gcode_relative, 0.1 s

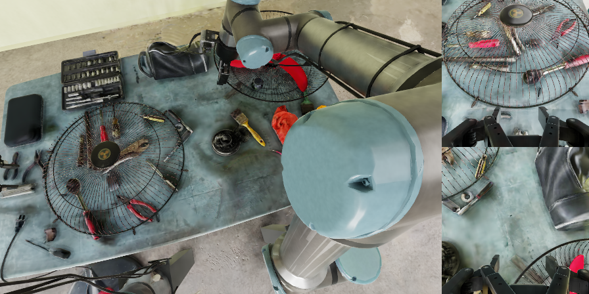R 643 -122 143, 11 17 -98, 95 -29 5, 75. L 443 603 120, 1 -43 -90, -100 -4 0, 63. Camera 148 4 757, 33 -8 -94, -25 -97 0

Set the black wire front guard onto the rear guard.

T1 G91 G1 X-17.2 Y15.4 Z-0.9 A1.0 B-0.2 C0.3 S75.9
T2 G91 G1 X0.0 Y0.0 Z0.0 A0.0 B0.0 C0.0 S62.5
